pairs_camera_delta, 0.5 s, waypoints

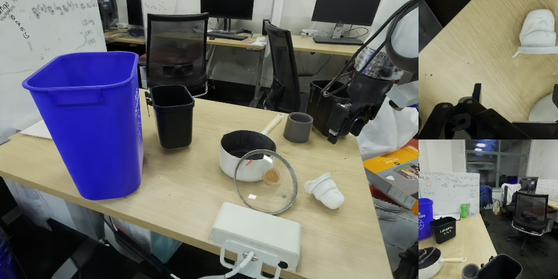R 332 -4 606, -8 80 60, -88 22 -42, 83. Camera 465, 2 -85 -53

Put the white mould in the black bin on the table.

position x=-36 y=+60 z=-31 rotation rx=-5.2 ry=-1.8 rz=-5.6 grip=-1
